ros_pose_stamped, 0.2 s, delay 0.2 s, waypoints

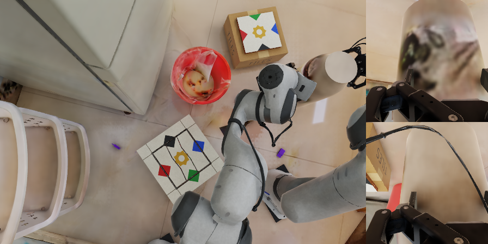R 316 -660 234, 18 66 -73, -97 26 0, 88. L 353 -523 230, -18 -66 -73, 97 -26 -1, 88. Camera 373 42 1100, 8 -11 -99, -49 -87 5
right_pose: {position: {x: 0.3162, y: -0.6605, z: 0.2343}, orientation: {x: -0.567, y: 0.739, z: 0.222, w: 0.290}}
right_gripper: {position: 0.0876}
left_pose: {position: {x: 0.3527, y: -0.5233, z: 0.2300}, orientation: {x: 0.737, y: 0.568, z: -0.292, w: 0.222}}
left_gripper: {position: 0.0876}

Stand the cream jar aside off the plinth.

right_pose: {position: {x: 0.3198, y: -0.6479, z: 0.2105}, orientation: {x: -0.589, y: 0.711, z: 0.246, w: 0.295}}
right_gripper: {position: 0.0874}
left_pose: {position: {x: 0.3476, y: -0.5336, z: 0.2125}, orientation: {x: 0.710, y: 0.590, z: -0.296, w: 0.244}}
